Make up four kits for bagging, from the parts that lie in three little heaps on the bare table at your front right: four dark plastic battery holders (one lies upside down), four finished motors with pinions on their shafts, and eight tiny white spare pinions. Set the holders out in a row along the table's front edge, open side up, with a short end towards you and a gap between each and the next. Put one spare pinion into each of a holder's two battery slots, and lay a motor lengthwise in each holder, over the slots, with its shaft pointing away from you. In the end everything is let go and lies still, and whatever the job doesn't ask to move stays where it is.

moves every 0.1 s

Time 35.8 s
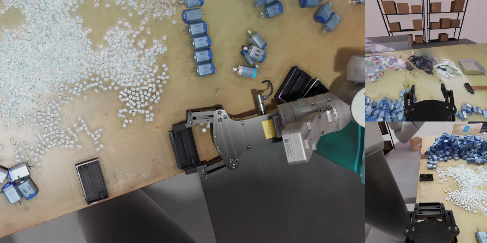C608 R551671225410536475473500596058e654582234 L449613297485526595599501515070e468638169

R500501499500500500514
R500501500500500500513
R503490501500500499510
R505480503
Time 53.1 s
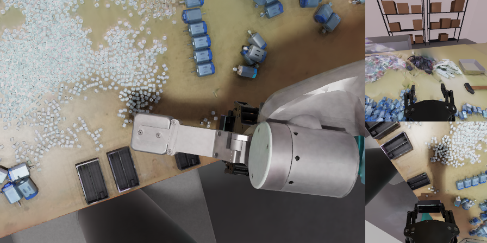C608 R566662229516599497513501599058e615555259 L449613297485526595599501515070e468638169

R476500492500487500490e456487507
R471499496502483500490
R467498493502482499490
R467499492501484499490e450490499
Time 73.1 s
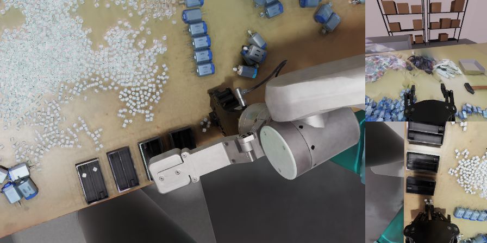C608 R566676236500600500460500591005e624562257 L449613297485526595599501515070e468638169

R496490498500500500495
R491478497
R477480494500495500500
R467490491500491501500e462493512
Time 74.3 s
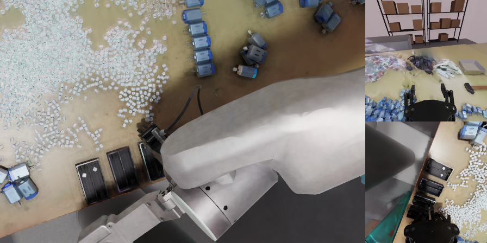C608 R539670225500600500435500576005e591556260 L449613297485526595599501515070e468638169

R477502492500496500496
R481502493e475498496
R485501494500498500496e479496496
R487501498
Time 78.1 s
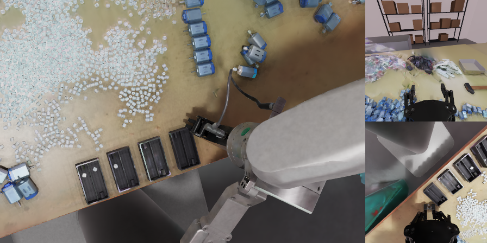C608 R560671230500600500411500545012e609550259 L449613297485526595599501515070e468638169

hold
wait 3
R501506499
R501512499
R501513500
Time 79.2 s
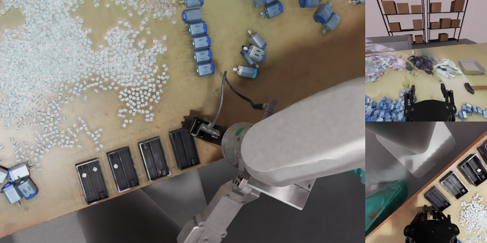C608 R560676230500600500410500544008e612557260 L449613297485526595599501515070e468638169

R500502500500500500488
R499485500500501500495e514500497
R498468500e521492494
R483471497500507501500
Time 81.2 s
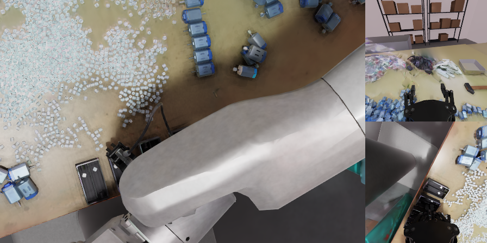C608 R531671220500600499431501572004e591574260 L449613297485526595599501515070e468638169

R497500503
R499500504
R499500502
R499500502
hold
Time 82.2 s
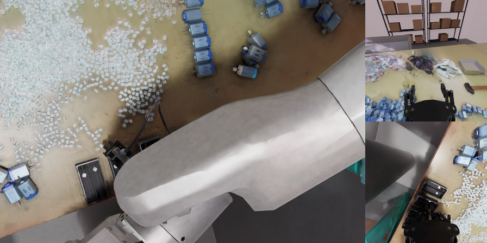C608 R530671221500600500431500572009e590573260 L449613297485526595599501515070e468638169

R511498503500504500506e508492502
R522495509500507500500e521488503
R531496514501511499500
R533498514500516500500
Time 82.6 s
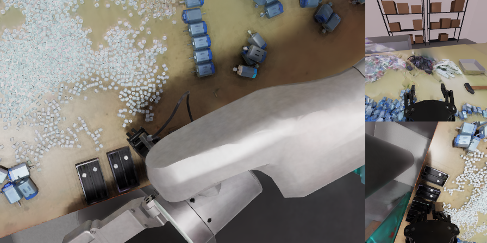C608 R538670225500600501440500580012e598571261 L449613297485526595599501515070e468638169

R531500509499515500500
R529500509500513500500e532493497
R527501509500509500500e525487497
R524501510500505500500
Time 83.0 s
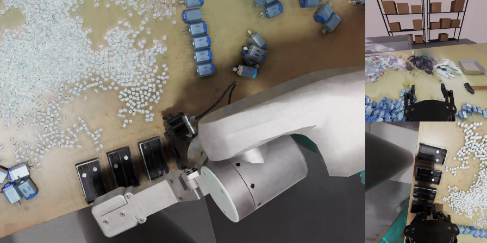C608 R549670229500600500453500588012e610569261 L449613297485526595599501515070e468638169

R519500509500504500500
R515500506500503500500
R512500504500502500500e501480500
R511500503500502499500e495477501
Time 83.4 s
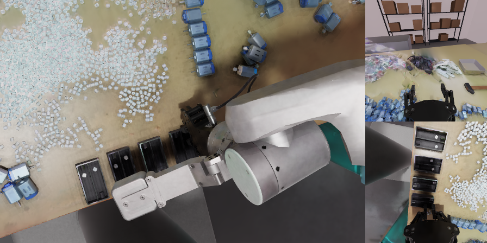C608 R554671231500600499457501591012e615564260 L449613297485526595599501515070e468638169

R509499507
R507500504501501500500
R507500502
R508500502500502500500e499487499
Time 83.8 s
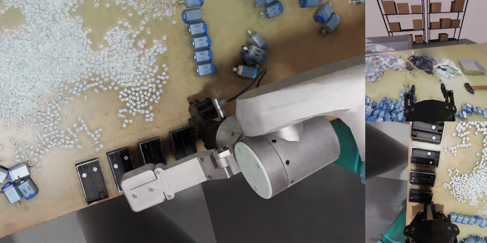C608 R557671232500600499459501591012e615560260 L449613297485526595599501515070e468638169

R506500501e496486500
R503499503
hold
hold
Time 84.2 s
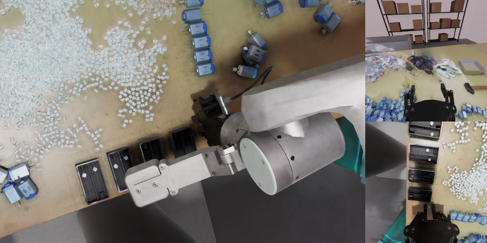C608 R558671233500600500460500592012e614557259 L449613297485526595599501515070e468638169

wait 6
R501507499
R501513500
R501513501
R500511501
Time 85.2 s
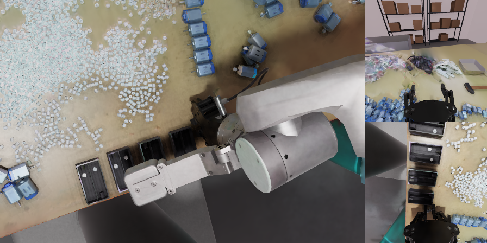C608 R558675233500600500460500591012e613559260 L449613297485526595599501515070e468638169

R500507501
R500505501
R500502502501500500487
R500502501500500500488
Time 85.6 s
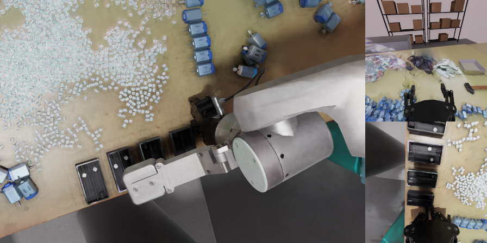C608 R558676233500600500459500591004e613560260 L449613297485526595599501515070e468638169

R500491500500501500495
R500480501
R492473500501506501500
R486472498501512501500
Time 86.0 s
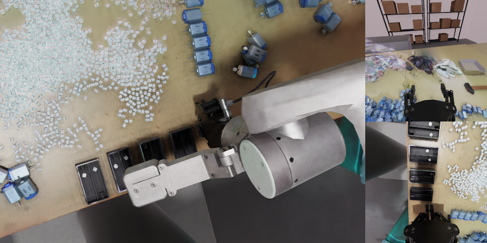C608 R557669232501600500466500594003e614558260 L449613297485526595599501515070e468638169

R479484495501514501497e487496502
R477497491500514501497e473495505
R478503494501511500497
R480504495501509500497
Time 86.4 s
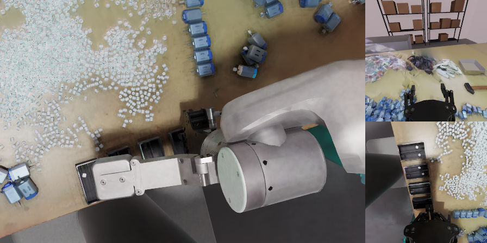C608 R550667229501600500485500599003e607557261 L449613297485526595599501515070e468638169

R478506493500507500497
R479507492500505500497e470500502
R482507493500503501497e473499501
R487505496501502500497
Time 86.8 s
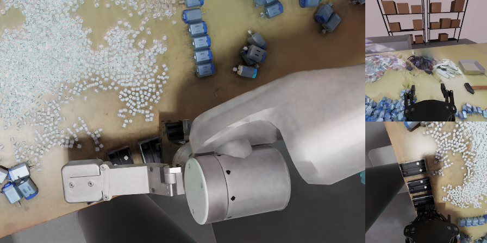C608 R543669225500600499492501600003e597558261 L449613297485526595599501515070e468638169

R489504498501503500497
R490503498
R491502497
R492502498500502500497
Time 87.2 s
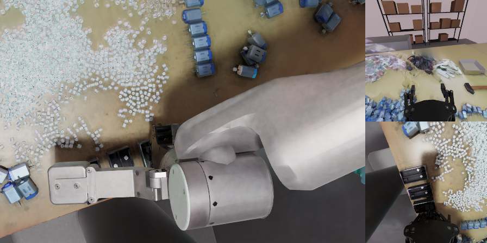C608 R539670224500600500495500600003e593559261 L449613297485526595599501515070e468638169

R492502498
R492503498
R494502498500501500497
R497501499
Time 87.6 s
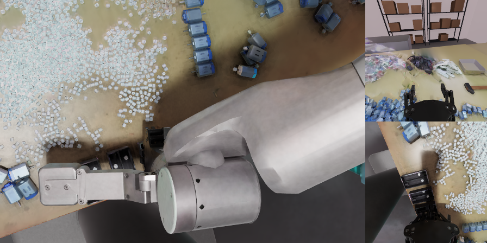C608 R537671223501600500496500600003e590560261 L449613297485526595599501515070e468638169

R498500500e503506501
R498500501e504506501
hold
hold
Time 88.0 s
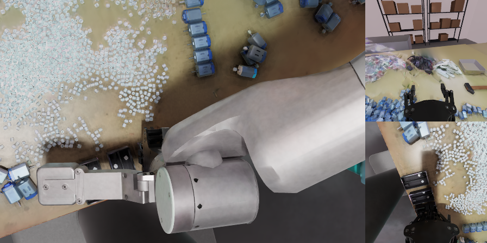C608 R537671223500600500497500600003e591562261 L449613297485526595599501515070e468638169

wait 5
R500500500500500500514
R500500500500500500509
R506498503500505500506
R511496505500509500500
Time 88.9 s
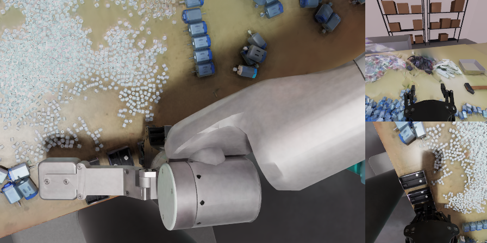C608 R538671224500600500501500600012e593562261 L449613297485526595599501515070e468638169

R516497507500514500500
R517498507500517500500
R518499508500519500500
R518499508500519500500e527505499
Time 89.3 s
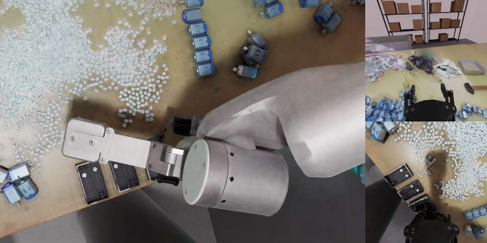C608 R544670228500600500525500597012e601561261 L449613297485526595599501515070e468638169

R518500507500517500500e528507498
R517500504499515500500
R519501506499512500500
R520501508500509500500
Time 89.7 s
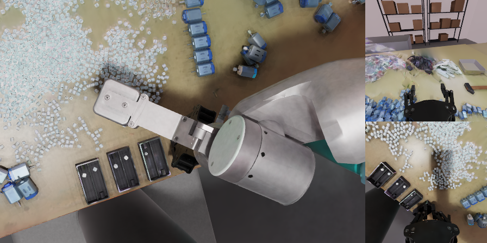C608 R551670231500600500543500590012e611562261 L449613297485526595599501515070e468638169

R519501508500506500500
R515501506500505500500e522505495
R512501504499504500500e520507495
R509501501499503500500
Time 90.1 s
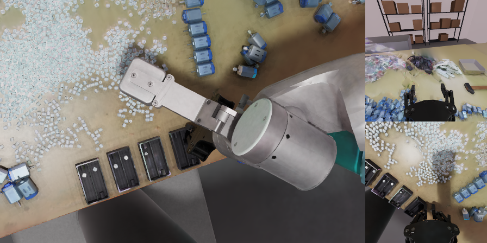C608 R556671234500600500549500587012e619563259 L449613297485526595599501515070e468638169

R508500501499503500500
R507500502
R507500502500503500500
R507500502
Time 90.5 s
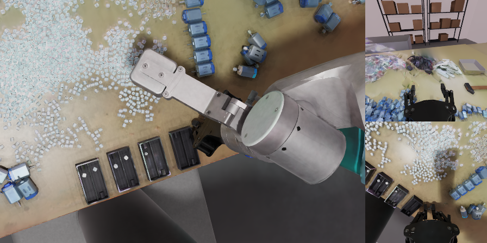C608 R559671235500600500552500585012e622563258 L449613297485526595599501515070e468638169

R506500501e510505496
R503500500e507506497
R501500498
R500500498
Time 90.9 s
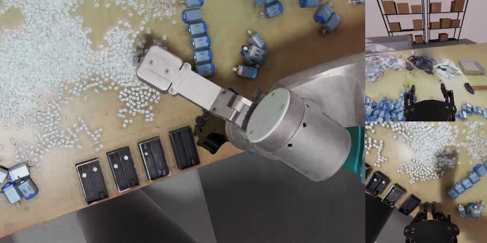C608 R560671236500600500553500585012e624564257 L449613297485526595599501515070e468638169

hold
R500500498
hold
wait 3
R501506500500505500500
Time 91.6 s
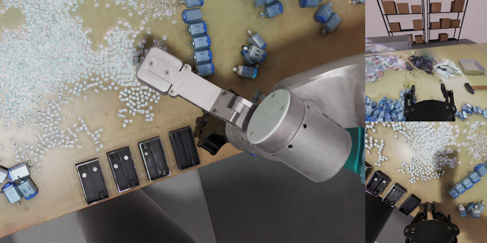C608 R560671236500600500554500584012e624565257 L449613297485526595599501515070e468638169

R501512501500509500500
R502514500499506499500
R502512500
R501507500e503510498
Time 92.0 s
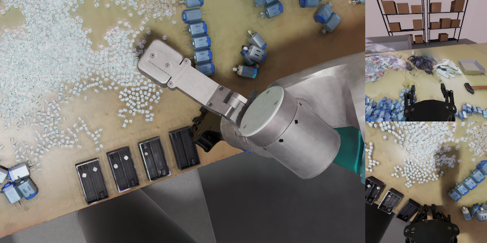C608 R560675236500600500559500581012e624568257 L449613297485526595599501515070e468638169

R501504500e505509498
R500502500500501500488
R500502500500501500488
R500494500500500500495
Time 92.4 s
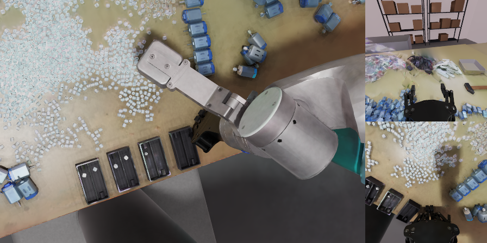C608 R560676236500600500559500581003e625569257 L449613297485526595599501515070e468638169

R499486500500499500500
R495484500500492501500
R492487499501486501500
R489492497501483500498
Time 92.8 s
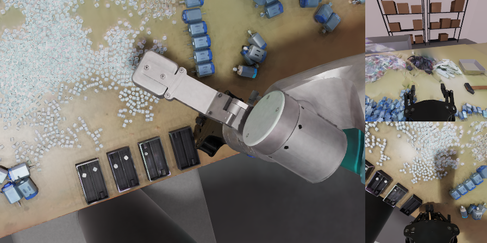C608 R559671235500600500548500588003e624567257 L449613297485526595599501515070e468638169

R487494494500482500498e487502505
R486497494500482500497e487504504
R486499493500483501497
R486500493500484500497
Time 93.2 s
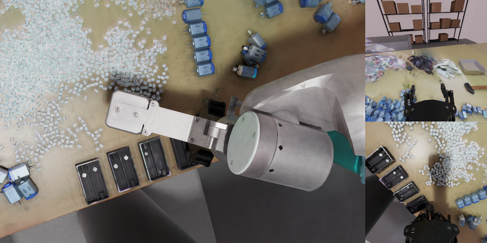C608 R554670232500600500524500597003e618568259 L449613297485526595599501515070e468638169

R487500493500487500497
R482502492500490500497
R481502490500492500497
R482502491500493500497
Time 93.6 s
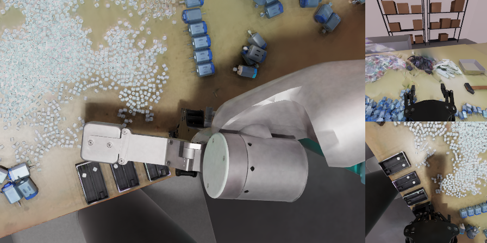C608 R548670229500600500511500599003e610569261 L449613297485526595599501515070e468638169

R486502493500495500497
R488502494500496500497e482495503
R490501495500497500497e484494502
R492500498500497500497
